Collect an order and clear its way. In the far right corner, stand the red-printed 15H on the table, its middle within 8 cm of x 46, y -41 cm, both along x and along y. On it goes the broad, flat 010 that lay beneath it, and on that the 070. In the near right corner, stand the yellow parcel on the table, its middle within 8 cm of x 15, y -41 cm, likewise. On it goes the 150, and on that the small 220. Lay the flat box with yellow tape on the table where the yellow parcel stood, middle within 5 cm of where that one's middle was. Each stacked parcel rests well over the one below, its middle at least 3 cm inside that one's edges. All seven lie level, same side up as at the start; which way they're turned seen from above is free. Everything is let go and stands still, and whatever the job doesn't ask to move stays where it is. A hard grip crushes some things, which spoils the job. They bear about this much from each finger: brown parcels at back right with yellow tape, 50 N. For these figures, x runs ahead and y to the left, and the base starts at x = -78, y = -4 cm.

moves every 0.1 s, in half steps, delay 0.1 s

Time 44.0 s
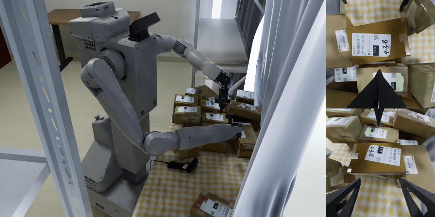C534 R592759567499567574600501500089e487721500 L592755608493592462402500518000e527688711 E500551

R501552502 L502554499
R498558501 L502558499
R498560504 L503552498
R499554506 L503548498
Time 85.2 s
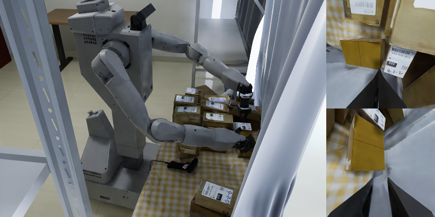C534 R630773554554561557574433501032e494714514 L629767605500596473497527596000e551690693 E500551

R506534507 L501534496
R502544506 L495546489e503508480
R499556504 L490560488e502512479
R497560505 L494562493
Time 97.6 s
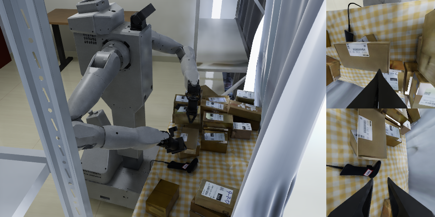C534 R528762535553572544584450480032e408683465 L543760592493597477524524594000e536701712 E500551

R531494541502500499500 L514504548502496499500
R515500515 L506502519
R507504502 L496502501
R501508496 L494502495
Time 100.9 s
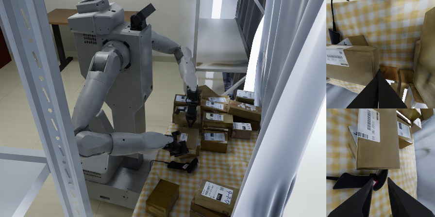C534 R532777542551573545585451482032e412700472 L543774597493597478521523595000e531704715 E500551

R507508533 L500514479
R504494543508494498500 L492500465494500502500
R498490551513492496500 L486494460488502503500
R495484549515490496500 L489490462485500504500
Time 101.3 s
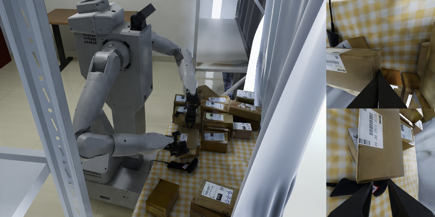C534 R533778545552572546585451482032e413703474 L542777594493597479521522595000e531707713 E500551

R493480556519486494500 L488486458483500507500
R495468554517488495500 L488476460485500504500
R494458552515490496500 L489464462487502504500
R493440550513490496500 L488446464487502504500
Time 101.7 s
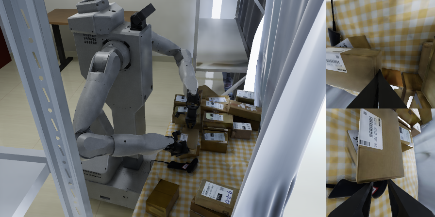C534 R534777546552570549585450482032e413703473 L542777594492597478519524595000e531707713 E500551

R493430548512490497500 L489430462484502502500e508496498
R490436546512490497500 L491432461484502501500e508498498
R488448545512490497500 L489446462484502502500
R485468548510492499500 L483466463487502504500
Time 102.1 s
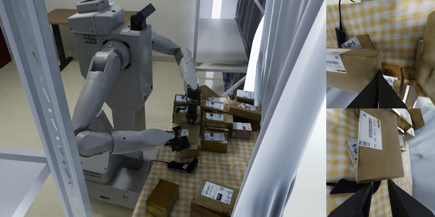C534 R535768546552569550584449482032e413699471 L543769594492597478520523595000e532706713 E500551

R487478548510492499500 L486476465487502504500
R489482547512490499500 L487480462487502504500
R489484547512490499500 L487482462485502504500
R490484546512490497500 L487482462484502502500
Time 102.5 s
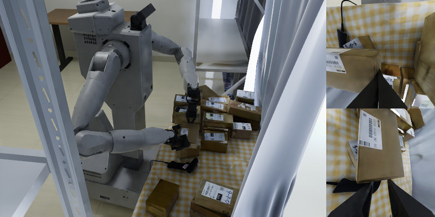C534 R534767546552570549585450482032e413698471 L542767594492597478520523595000e532705714 E500551

R489484547512490497500 L489482462484502502500
R490484546512490497500 L489482462484502502500
R490484546512490497500 L487482462484502502500
R499484546512490497500 L497482461487496504500
R509484545512490499500 L507482459487492504500
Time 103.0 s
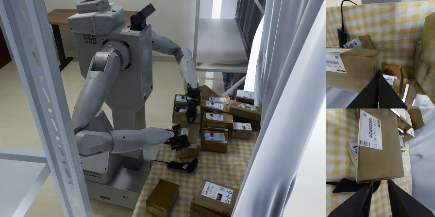C534 R534767546552570549585450482032e413699471 L542767594492597478519523595000e532705713 E500551

R531484541512490499500 L529482454487486504500
R547484541512492497500 L546482451486482502500
R579482538511492495500 L580480446486478502500
R602482537511490495500 L602480442486478502500
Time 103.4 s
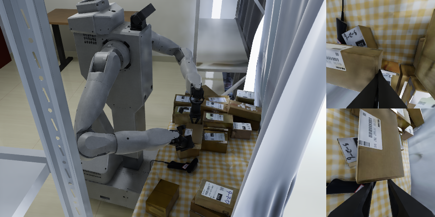C534 R542767545551571549585451482032e419703473 L550767593493597477508524597000e533705711 E500551

R623480536513490494500 L619480437485478500500
R629478536513490494500 L622478434485482500500
R630478540511490495500 L618480433484490502500
R629476542510490493500 L615478430484496502500
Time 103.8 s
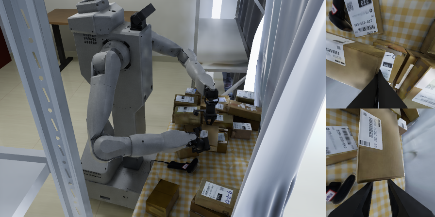C534 R566767541551571548585451481032e435713480 L575767589497597476494524597000e538704704 E500551

R629478544510488493500 L613480430484500502500e531502420
R626482547511488495500e615538567 L610482427484502502500e530502415
R617490554511488495500e610532570 L597494431484504502500
R613498561510490493500 L589500433484504502500
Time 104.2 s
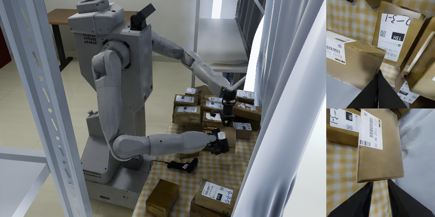C534 R590767537552571548585451480032e455718489 L600767586497597474492525596000e543704691 E500551

R601512569510488493500 L578510438484504502500
R592518575510488493500 L570518440484502501500
R577538586511488495500 L554540449484502501500
R566556600511488495500 L542558457482504503500
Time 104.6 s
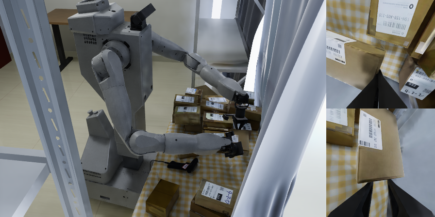C534 R609773537553570548584450479032e472720500 L619773586498596473492527596000e547702679 E500551

R550566610511486495500 L526568466483504505500
R541566615511486495500 L516568468485502504500
R534552613511486495500 L508556464484502502500
R530542612511486495500 L503546460482502503500
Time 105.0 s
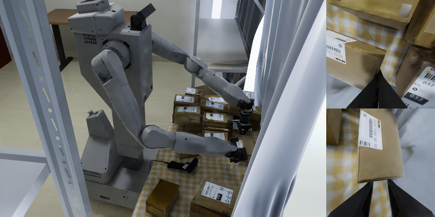C534 R618790544553570548584450479032e484722513 L628790593498596473492527596000e547704671 E500551

R524524605510486493500 L497530453482502503500
R519514601510488493500 L493520448482504503500e504498462
R514502592510488493500 L489508439482504503500e506494469
R509492591510486493500 L488500437482502503500
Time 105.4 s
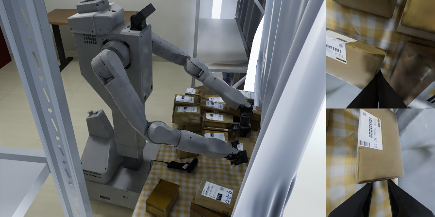C534 R622799549554570547584450478032e490723522 L632798597497596473492527596000e547705666 E500551

R503492570507488496500 L489502455488500501500
R498496552504490499500 L491506476496500499500
R499492554504490499500 L490506472
R501490556505490496500 L487504470494502500500
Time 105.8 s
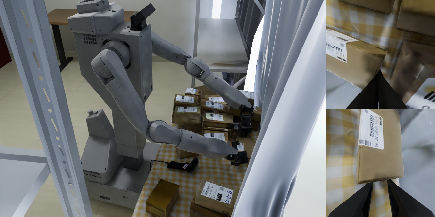C534 R622801549553571546584450479032e491723523 L633798598498596474492526596000e548703665 E500551

R503486555507490496500 L487504468492502500500
R503486555507490496500 L487504468492502502500
R503486555507490496500 L487504468490500503500
R503486555507490496500 L487504468490500503500
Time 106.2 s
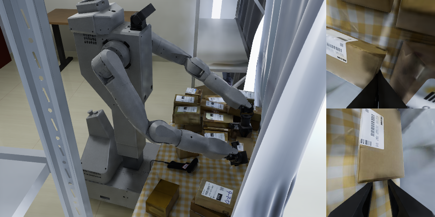C534 R622801549553571546584450479032e491723523 L633798598499597474493526596000e548703665 E500551

R503486555507490496500 L487504468490500503500
R503486555507490496500 L487504468490500503500
R503494530502496499500 L499510502499500498500
R502502506496500501500 L509514537511500495500
R496482493 L507496531509500495500
R490464480 L502476522
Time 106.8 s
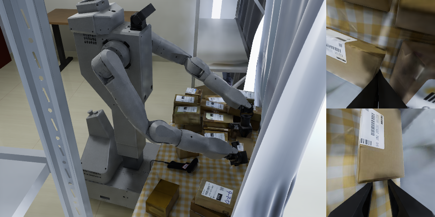C534 R622801549553572545585451480032e490722522 L633798598500597476494524597000e548703666 E500551

R493428481 L499440511
R494412481 L502412506
R496382487 L504380501
R493366490 L507360504e524442570
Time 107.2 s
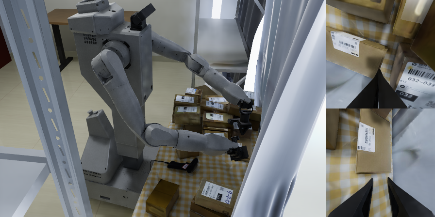C534 R619787548552572546585451481032e486721514 L630787598499598478494522597000e549700675 E500551

R487356499500500500500 L496354514501490498514e521440579
R486358502 L486352525506484498505
R480392531500500506500 L452390549507464504505
R475424557501498510500 L423434572511448509500
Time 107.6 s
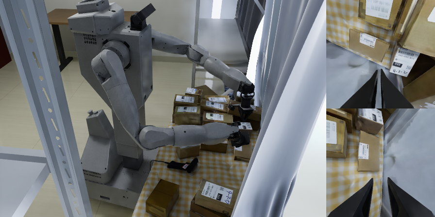C534 R616760548550574545586453480032e482717504 L626758598500598479485521597004e552690689 E500551

R470450577502496514500 L403468590515440516507
R466462585503496516500 L403480595514440519506
R469464582502496514495e514510521 L406476585509442516506
R473460579503496512495e517508522 L409472582509442516500
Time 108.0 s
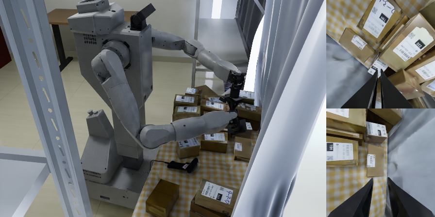C534 R610751560541579546591464481031e484716504 L607749612496599487446509583007e546688707 E500551

R473466579503498512494 L409478581507440517506
R471470579502498514500 L408486579505440517500
R469478582502498514495 L408494577504440520505
R471480586501496512500 L410498576502440520500
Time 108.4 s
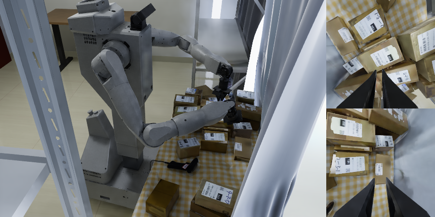C534 R604745575533582547594473481024e487716508 L588743625489598486415498553013e537686724 E500551

R467488589501496512500 L410504572499440519505
R467494589502496514500 L408510572499440517500
R468494590502496514495 L408516570497440520505
R468494590500496515495 L405518573493440521500
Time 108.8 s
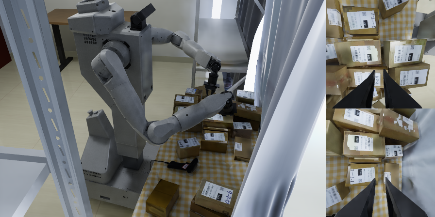C534 R597743591523584549597484483021e491717513 L572741636485596478402488516018e525683739 E500551

R481494557500498506500 L433516550498458513500e472382568
R482492559502498506500 L427500557496444514500e462352578
R472498570501498510500 L423484566491424513500e428356591
R463498588500498515494 L394488582487404518507e382366611
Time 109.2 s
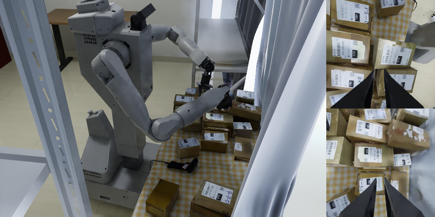C534 R592742605515586549598491484017e495717520 L562745639482594473402481502020e519676747 E500551

R458498601500496515494 L366496601484386523507e338372623
R460496599501496512495e518516562 L352500615481374528507e304374629
R461492595501496512500e514518565 L344504622481368528500e284370623
R456496598502496514500 L336508624479362529505e272362612
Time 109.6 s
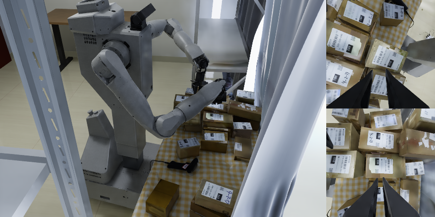C534 R584742622506587549599501486010e498718529 L553742643487590458405476478029e510665756 E500551

R454500599502496514500 L334510623479358529500e266352597
R454504599500496515500 L337508622477352528505e267342580
R455504596500498515500 L338510624476348526500e275334563
R454512594501498512500 L342520625476346524505e297332546
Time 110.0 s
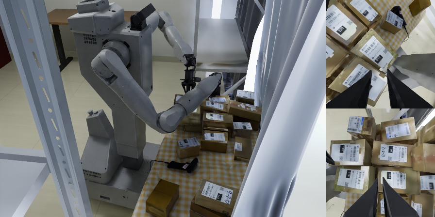C534 R575742639496587549599511488010e500721542 L539743650498583445420465451034e492654766 E500551

R445526605503498516500e451562639 L345526626477346521500e325336530
R438536603503496518495e459544616 L362534621481358520500e365354516
R446532593504496513495e468530590 L378540617486374517500e408380506
R469520557502498508495 L404536601493398512500e448408499
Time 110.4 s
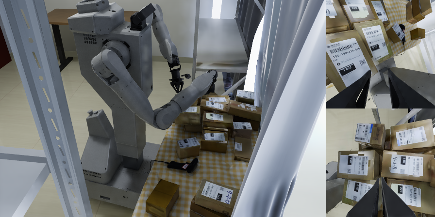C534 R566746656487587548598520490003e494729562 L524746658521575437454451426037e475641770 E500551

R487514529501500504500 L424534582496422509500e478434496
R498510509 L443526562500446506500e491456496
R501504502 L462520542501466504500e497472497
L476514524501486504500
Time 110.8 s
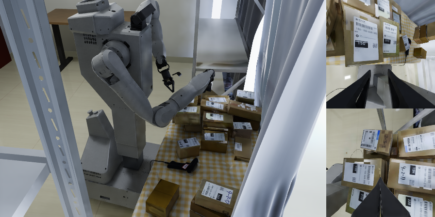C534 R563748662484586549597523492000e492730569 L514749667540574446485447417037e470632770 E500551

L494506510
L502502506
L502502506
L502502506
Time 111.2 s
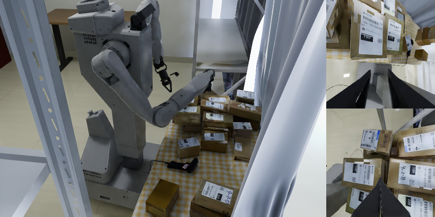C534 R563748662484586549597523492000e492730569 L512750669541575447489447416037e470630770 E500551

R500504500 L504502505
R500504500 L503502503
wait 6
L500504500
L500504500
R500504500 L500504500
L498504501
L498504501
L498504501
L500504500
L500504500
L498504501
L498504501
R501518498 L504518499
R503530495501502502500 L509530495
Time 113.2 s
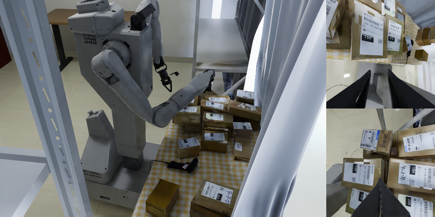C534 R563748662484586549597523491000e491731569 L512750669541575448489447416037e470631770 E500551

R500556494 L510554491
R498576494e487514489 L510574491500502500500e559566496
R493584498e487514489 L504584491e560572493
R495582495 L496592495e556576492
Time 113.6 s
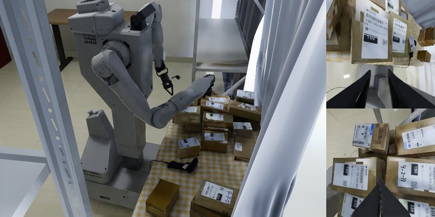C534 R563758662485585550597524489000e489733569 L515758669542574448488447416037e476638770 E500551

R505562495 L486590496e541574492
R496548501 L484580494e531568493
R487526504 L504542491
R481508507 L527514492
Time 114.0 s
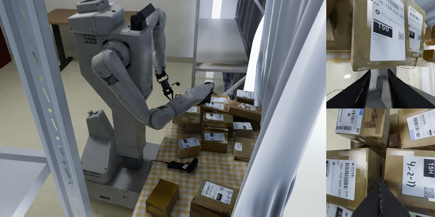C534 R563770660484586549596524489000e486734569 L515771669541575448488448415037e482648769 E500551

R463502515504494507500e495508489 L548494495498496492500
R451496524508492514500e499506490 L560480493495492483500
R448498523509492518500 L561478495494492479500
R439496528512488521500 L571472492493490475500
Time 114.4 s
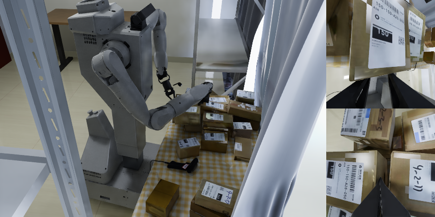C534 R561769661483585550596525490000e485735568 L519771668543574448489448416037e483649769 E500551

R441478527512484521500 L564456492493492477500
R441460527516480518500 L560440491496494478500
R439424528519472517500e535482471 L556406490495496481500
R441396527523466516500e552470462 L553384495495496481500
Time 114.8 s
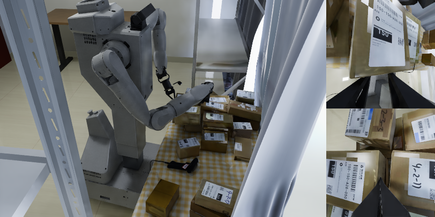C534 R560766661481583552596527492000e487733566 L519767668545573449490447416037e482646769 E500551

R446380522521462515500 L554374499496496480500
R447378519521462515500 L551376502499496482500
R442406523518466513500 L544404508499496484500
R440430521517470516500e540468474 L543428511499496484500e485438492
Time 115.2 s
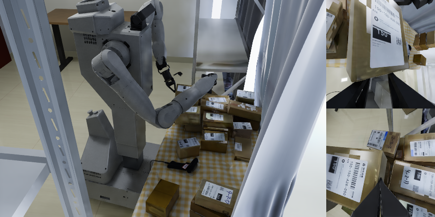C534 R561747661474579555596527507000e497727560 L520747666546571447488446417037e477631769 E500551

R440460521513476515500e531476477 L544458508500494485500e498468494
R439474513507478517500 L541476505500496485500
R438486518507480517500 L541484505500496485500
R437490520507482517500 L541486505500496485500
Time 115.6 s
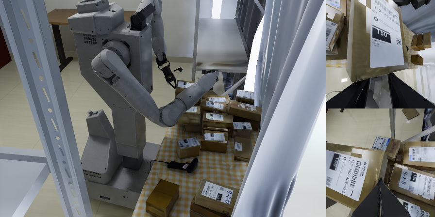C534 R561741661472578556596526512000e502722556 L520741666546571447488446417037e475624768 E500551

R437488520507482517500 L541486505500496485500
R438488522507482517500 L541486505498496486500
R438488522507482517500 L541486505498494486500
R437488520509482516500 L541488507500494485500
R433488513511484518500 L539486499499496482500
R428490504514486519500 L537484492498496480500
R423490486516490520500e479518456 L531484479495496476500
R423492476519492522500e475520443 L529484471495496474500
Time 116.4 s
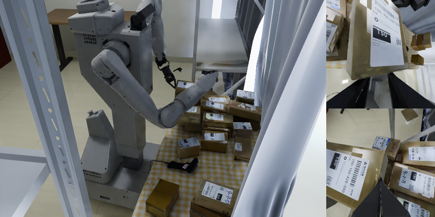C534 R561741659473576559596525511000e500724553 L520741666548570447486447417037e475625768 E500551

R418492455519494522500 L527482455492500473500
R418490446520498519500 L526482445490502472500
R411494434523500521500 L518484431489506476500
R405498423523502521500e411540415 L512486420490510478500
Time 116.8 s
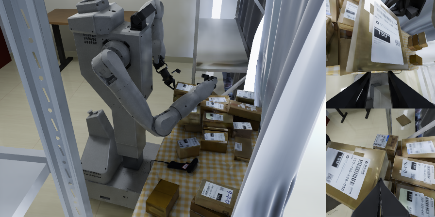C534 R558740647478571567597525505000e492728540 L518741657553563444477447419037e479634769 E500551

R404498413522504519500e403536407 L512482411490512478500
R404496405519506517500 L512480405488516479500
R402494403517506516500 L511480401489518482500
R402500411515504515500 L512482405490518486500
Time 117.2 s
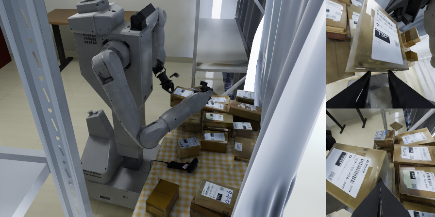C534 R553740625488564576596526493000e475733524 L515741642550558436464446424037e484649768 E500551

R409500420513502515500 L517482406492518488500
R413496427512502513500 L522482409492520488500
R414494431512502513500 L524482408493520490500
R412494433512502513500 L522482410493518490500
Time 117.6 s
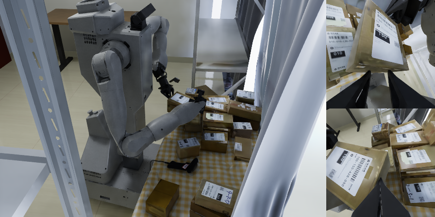C534 R546740603499563578594526480000e456734510 L513741626540557428452446431037e490665765 E500551

R414496439512500513500 L522480409493518490500
R417494441514500513500e411482444 L524482410493518490500
R420494446513500511500e414478447 L527482411491516492500
R421492450513500509500 L525480412491516492500e529590450
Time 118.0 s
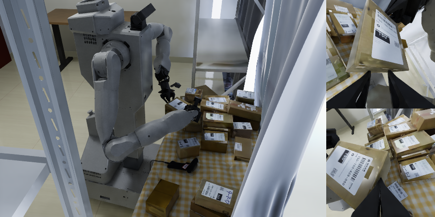C534 R540740583508563577591528468000e439731500 L511741612528557422441446440037e496680758 E500551

R423492457515500508500 L525480414491514492500e528586446
R423494464517498510500 L518484416491512492500
R423494470517496510500e425468463 L514488417494514493500
R429490468516496506500e429462462 L522482417494514493500
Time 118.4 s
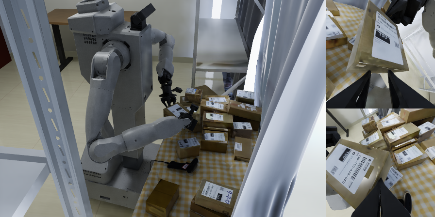C534 R535741565517563575586528458000e424725492 L510741598517556419433446448037e502694749 E500551

R429488468516496506500 L524480416492514494500
R432490472516498506500 L524480416491512492500
R435494477514498506500 L524482416492512494500
R435494477516498506500 L522480415492512494500
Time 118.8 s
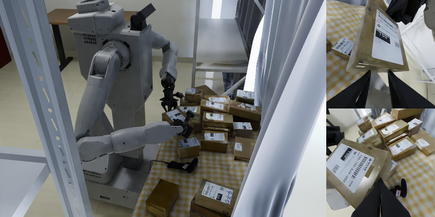C534 R530740550524563574582527450000e411718486 L509741585506556418427446458037e508704738 E500551

R435492477516498506500e435456477 L521480413492512494500e531558425
R436492479516500506500e436454479 L519480413492512494500e528556421
R435494477516498506500 L516480410491514496500
R437494476518498503500 L517480408491514496500
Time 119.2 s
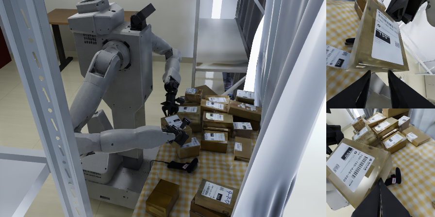C534 R524740534532564570577526442000e400710482 L509742572496556418423446467037e514713725 E500551

R438498474518502503500 L520480403491514496500
R438500472518502505500 L517480399491514496500
R437504468518504503500 L513482392491516496500
R438504464518504503500 L511482387490518494500e537530390
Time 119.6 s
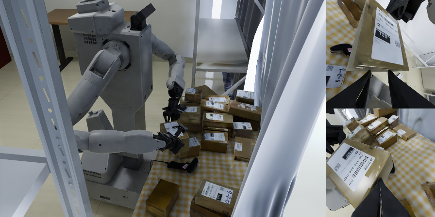C534 R519740518540564566570525433000e389704482 L508742558483556419419445478037e521718710 E500551

R436510458520506503500 L511482378488520495500e540524378
R437512454520506503500 L506484369489522497500
R442516456517506501500 L507486371489522497500
R447514459516506499500 L505482370488522495500
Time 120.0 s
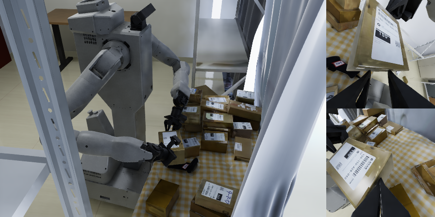C534 R511742499548563561561526425000e379702487 L507745540469555422417445493037e528721690 E500551

R452514470516504498500 L500482377488520495500
R456516477516502498500 L498482384487518498500e544470384
R461516486516500498500e483532536 L496484391487518498500e542466390
R464514490516500498500e490536538 L497480393487518498500
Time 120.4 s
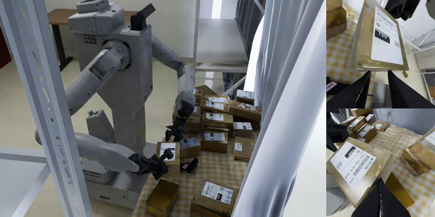C534 R504746482555564554551526418000e373702491 L506750523457555428417445508037e535719669 E500551

R471514492517500495500 L497478393487516498500
R473514493517498495500 L487484398487516499500
R477518498515496494500 L485490402487516499500
R479520500515498494500e501530525 L483494405487514499500e504472399
